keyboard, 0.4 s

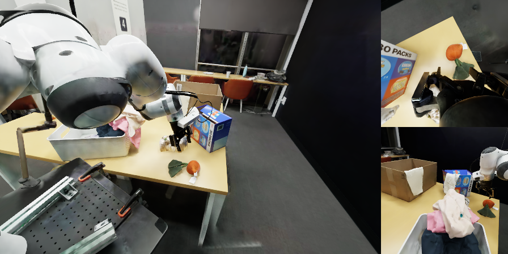R 2 512 626, 32 93 -18, -59 4 -81, 89. Camera 645, 3 52 85, 100 -7 0

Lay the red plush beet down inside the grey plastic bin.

> d13 f20 s11 e3 l2
